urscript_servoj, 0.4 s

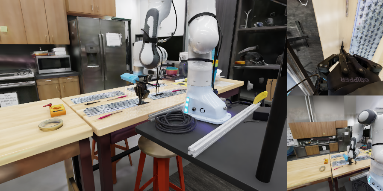R joints 37 5 -18 -171 -4 177 121, 293 101 34, 1 -1 -100, 99 -14 1, 10. Camera -413 720 358, 71 -64 -29, -67 -74 -1
servoj([0.6533, 0.0930, -0.3159, -2.9810, -0.0620, 3.0915, 2.1085])
rq_move(225)

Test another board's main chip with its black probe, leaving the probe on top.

servoj([0.6746, 0.0264, -0.3007, -2.9733, -0.0706, 3.0210, 1.4662])
rq_move(254)
